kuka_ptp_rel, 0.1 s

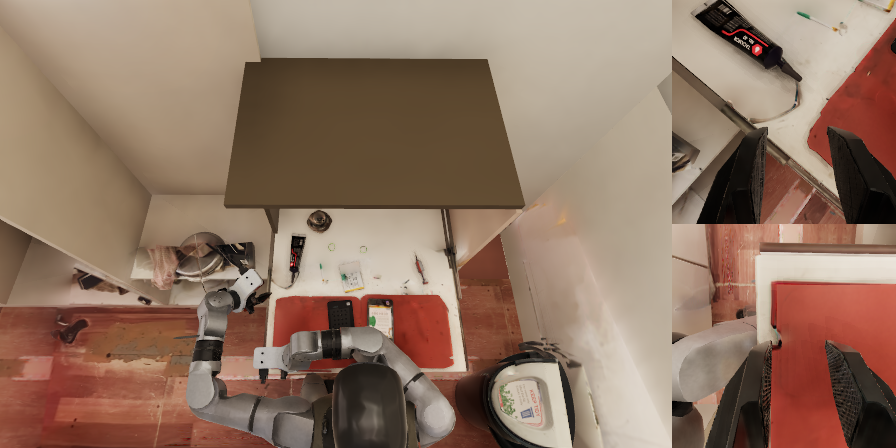R joints -98 23 65 33 89 75 -19, 130 190 46, 1 31 -95, 100 1 1, 29. L joints -33 84 -24 12 -47 24 -59, 313 242 102, 44 -55 -71, -78 -63 1, 33. Camera 56 59 1055, 43 -1 -90, -1 -100 1

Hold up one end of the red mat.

R: PTP_REL {A1 0.08, A2 1.66, A3 1.37, A4 2.10, A5 -1.79, A6 -1.62, A7 2.33}
R: GRIP(28.2)
L: GRIP(31.8)
